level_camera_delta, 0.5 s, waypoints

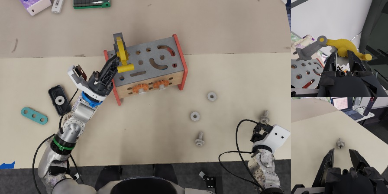R 415 800 109, 43 53 73, 86 0 -50, 38. L -68 555 248, 56 -46 69, 16 -76 -63, 26. Camera 847, 1 97 26, 100 -1 0

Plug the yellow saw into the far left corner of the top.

R500500500500500500501 L487519501495496498474
